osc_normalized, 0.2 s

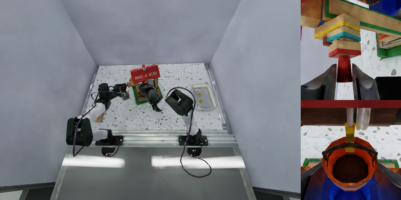R 422 34 133, 95 29 8, 29 -96 2, 61. L 362 187 190, 66 -72 -23, -46 -14 -88, 18. Camera -208 -47 932, 51 5 -86, 1 -100 -5

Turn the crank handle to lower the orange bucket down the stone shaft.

[-0.005, -0.005, 0.010, -0.004, 0.004, 0.001, 0.53, 0.000, 0.002, -0.008, 0.002, 0.003, 0.004, 0.74]
